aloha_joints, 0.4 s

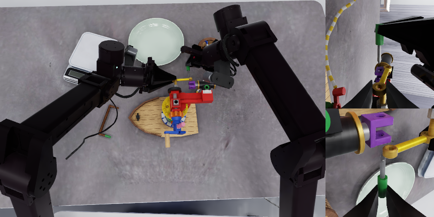R joints 18 134 128 -61 -26 -155, 495 -68 134, 18 54 -82, -3 84 54, 9. L joints -19 124 86 6 63 -60, 440 -14 140, 5 -97 -23, 4 -23 97, 15. Camera 148 13 748, 32 0 -95, 0 -100 0
[-0.338, 2.171, 1.502, 0.110, 1.105, -1.050, 0.17, 0.314, 2.335, 2.242, -1.065, -0.460, -2.713, 0.10]

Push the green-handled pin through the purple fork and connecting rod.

[-0.342, 2.169, 1.501, 0.109, 1.117, -1.048, 0.00, 0.314, 2.335, 2.242, -1.065, -0.460, -2.713, 0.00]
